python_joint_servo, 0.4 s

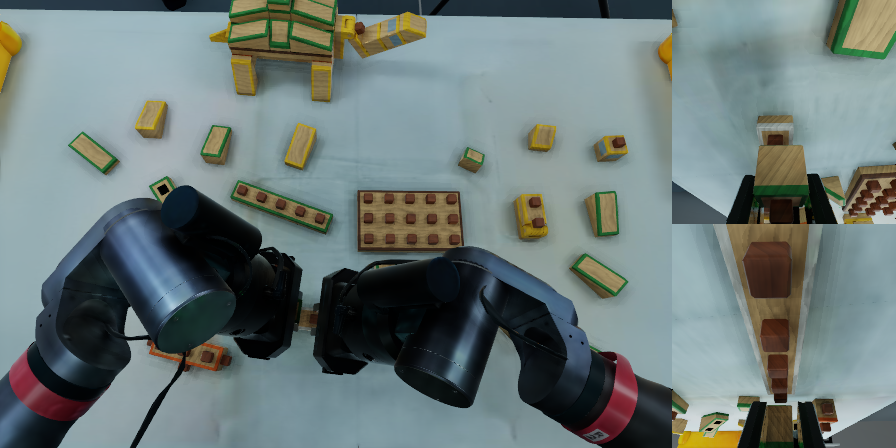R joints -28 -30 48 -114 -33 65 65, 191 13 54, 4 50 -87, -100 10 1, 21. L joints -21 24 -29 -118 33 91 -38, 203 56 64, -5 -34 -94, 99 -11 -1, 31. Camera 154 0 623, 29 0 -96, 2 -100 1
right.servo_j([-0.480, -0.515, 0.837, -1.981, -0.581, 1.140, 1.128])
right.gripper.move(0.021)
left.servo_j([-0.364, 0.421, -0.503, -2.056, 0.585, 1.582, -0.669])
left.gripper.move(0.031)

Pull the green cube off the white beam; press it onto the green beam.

right.servo_j([-0.514, -0.714, 0.682, -2.226, -0.735, 1.377, 1.112])
left.servo_j([-0.471, 0.463, -0.479, -2.045, 0.693, 1.636, -0.679])
left.gripper.move(0.000)
